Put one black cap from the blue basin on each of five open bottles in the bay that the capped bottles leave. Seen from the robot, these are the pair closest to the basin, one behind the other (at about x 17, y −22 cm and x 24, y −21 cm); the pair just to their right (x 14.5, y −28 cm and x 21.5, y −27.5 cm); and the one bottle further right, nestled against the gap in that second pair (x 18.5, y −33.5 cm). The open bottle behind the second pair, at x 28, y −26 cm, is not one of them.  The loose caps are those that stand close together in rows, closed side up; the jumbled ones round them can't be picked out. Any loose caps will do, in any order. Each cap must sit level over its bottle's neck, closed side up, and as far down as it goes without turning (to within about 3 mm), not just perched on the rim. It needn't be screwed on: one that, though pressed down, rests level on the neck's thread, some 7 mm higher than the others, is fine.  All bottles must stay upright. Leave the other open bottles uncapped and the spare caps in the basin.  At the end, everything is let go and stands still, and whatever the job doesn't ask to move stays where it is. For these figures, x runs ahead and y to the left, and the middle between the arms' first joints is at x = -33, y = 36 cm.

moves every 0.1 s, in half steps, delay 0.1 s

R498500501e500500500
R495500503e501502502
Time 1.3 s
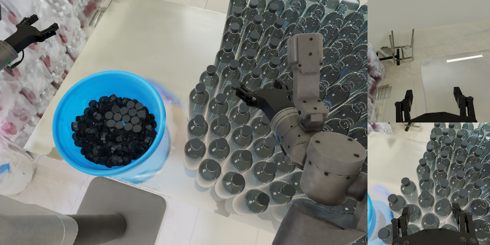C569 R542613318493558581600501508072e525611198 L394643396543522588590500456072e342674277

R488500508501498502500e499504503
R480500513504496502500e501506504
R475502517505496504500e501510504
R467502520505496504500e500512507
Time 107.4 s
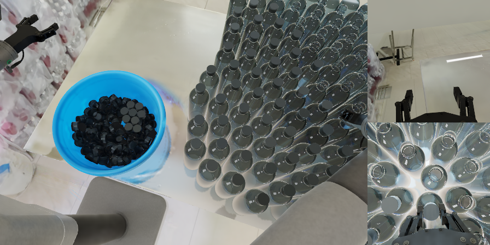C569 R609644308527587542585499447027e527587234 L394643396543522588590500456072e342674277

R498506497
R498506497
R499506496
R499506496
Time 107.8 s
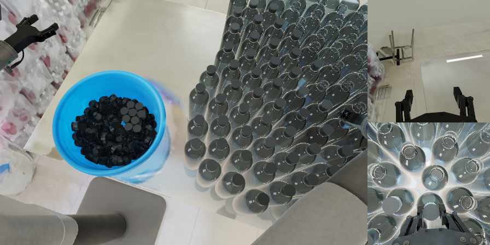C569 R609644308527587542585500447027e527588233 L394643396543522588590500456072e342674277

R499506496
R501504497498500501514
R500502500500500500510
R500502500499500498507
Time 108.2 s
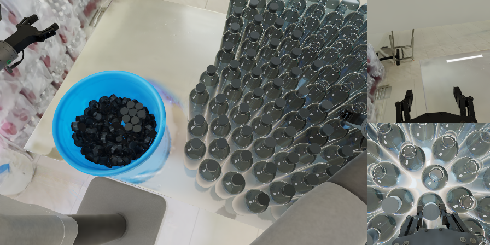C569 R609645308527587542585499447036e527588233 L394643396543522588590500456072e342674277

hold
R501476502506500498500
R501460502509500496500
R498444501513498494500
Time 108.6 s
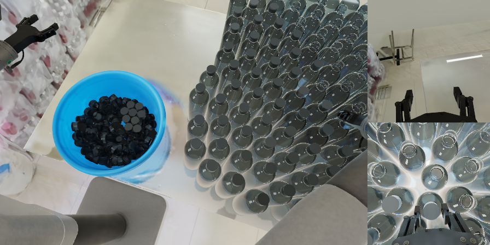C569 R609642308528586543585499447036e527588230 L394643396543522588590500456072e342674277

R492438503516496492500
R472434497517486493536
R449434493517478493536
R443444490514476495526
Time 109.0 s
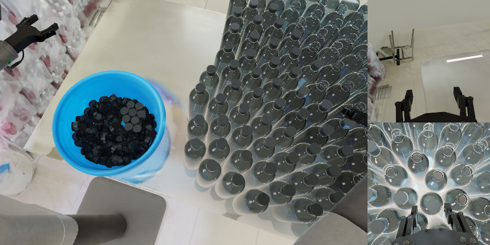C569 R604632306528580553589499454064e528588218 L394643396543522588590500456072e342674277

R448458491511478498508
R459468494509482499500
R477480498507490500500
R483484497504492499500
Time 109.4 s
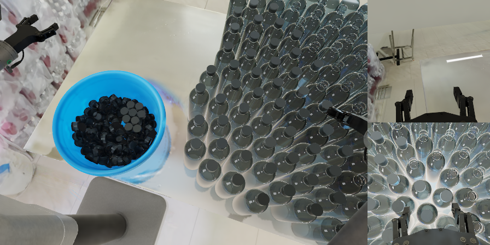C569 R596626305522577560594500466071e527592209 L394643396543522588590500456072e342674277

R482484495503490498500
R481484496504492499500
R483486497504494499500
R488486496504494499500
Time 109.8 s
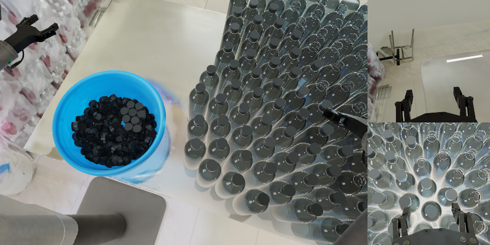C569 R592625304519576562596499471071e527594206 L394643396543522588590500456072e342674277

R489486498504494499500
R489486498503494501500
R489486498
R494486499503496498500
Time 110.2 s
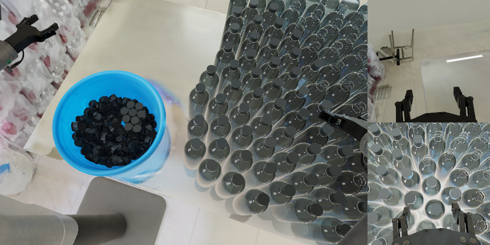C569 R590624303517576563597500475071e527595205 L394643396543522588590500456072e342674277

R497490499
R500492500
R500492500
R502492499
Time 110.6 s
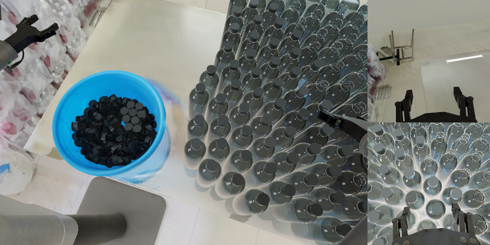C569 R589623303516575564597499476071e527596204 L394643396543522588590500456072e342674277

R502492499
R502496499
hold
hold
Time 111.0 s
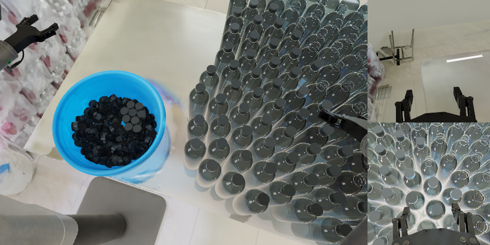C569 R589623303516575565597499476071e527596204 L394643396543522588590500456072e342674277

hold
hold
hold
hold
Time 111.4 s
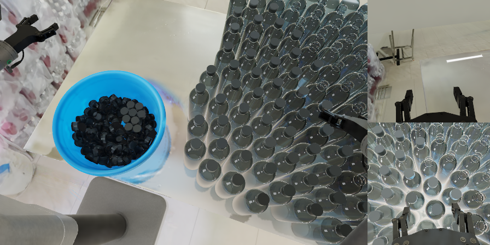C569 R589622303516575565597499476071e527596204 L394643396543522588590500456072e342674277

hold
hold
hold
hold
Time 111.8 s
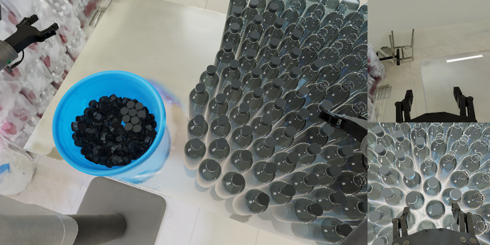C569 R589622303516575565597499476071e527596204 L394643396543522588590500456072e342674277

hold
hold
hold
hold
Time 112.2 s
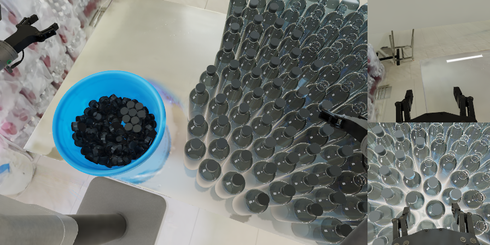C569 R589622303516575565597499476071e527596204 L394643396543522588590500456072e342674277

done
